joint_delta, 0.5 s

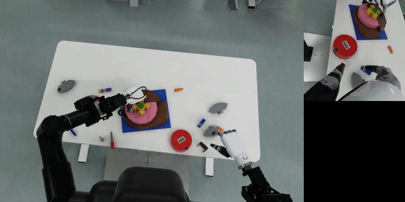R joints 59 -96 -23 120 -83 -44 15, 298 -282 177, 27 64 -72, 94 -1 34, 37, tips 15 123 189, 17 179 205, -4 127 155, -24 136 149, -45 144 144. L joints -87 22 18 -74 96 -9 2, 471 71 64, -12 -18 -98, 84 -55 0, 76, tips -1 88 200, -2 193 212, 23 124 157, 41 135 149, 59 146 140. Camera 66 -23 1223, 34 1 -94, 9 -100 2

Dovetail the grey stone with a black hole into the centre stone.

R500500500500500500500504t500500500i500500500 L475517494487489482487505t501501500i500500500
